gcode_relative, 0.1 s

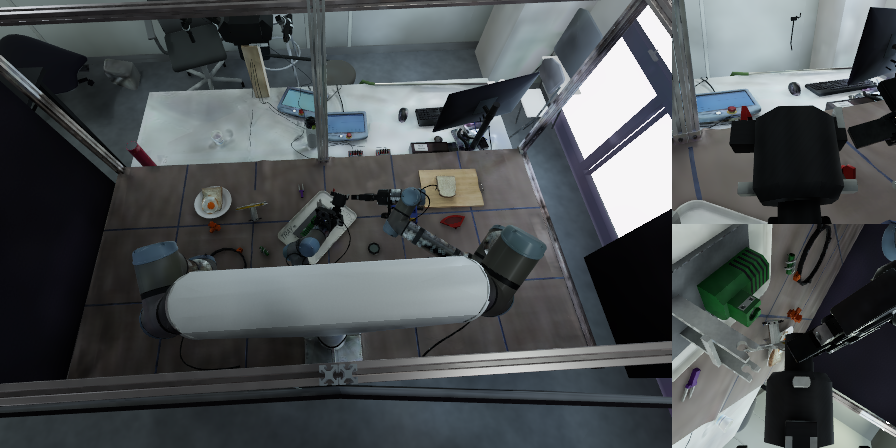R 581 -140 265, 20 95 -24, -46 30 83, 74. L 540 -54 217, 77 -43 -47, -43 -89 10, 29. Camera -192 -6 1651, 42 -3 -91, -7 -100 0

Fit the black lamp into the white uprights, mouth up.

T1 G91 G1 X0.0 Y0.0 Z0.0 A0.0 B0.0 C0.0 S74.5
T2 G91 G1 X0.0 Y0.0 Z0.0 A0.0 B0.0 C0.0 S0.0
